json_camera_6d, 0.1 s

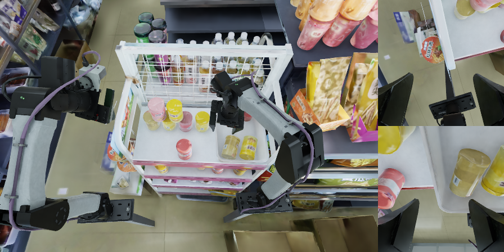R 137 12 835, -1 34 94, 99 14 -4, 73. L -289 -46 684, 18 -11 98, 95 27 -14, 86. Camera 896, -1 -46 -89
{"right": {"position": [0.137, 0.012, 0.835], "rotation": [0.144, -0.930, 0.337, 0.989, 0.140, -0.036], "gripper": 0.073}, "left": {"position": [-0.289, -0.046, 0.684], "rotation": [0.247, -0.957, -0.150, 0.953, 0.268, -0.143], "gripper": 0.086}}

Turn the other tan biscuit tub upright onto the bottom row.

{"right": {"position": [0.160, 0.022, 0.840], "rotation": [0.227, -0.916, 0.330, 0.973, 0.196, -0.124], "gripper": 0.072}, "left": {"position": [-0.289, -0.046, 0.684], "rotation": [0.249, -0.957, -0.149, 0.953, 0.269, -0.142], "gripper": 0.087}}
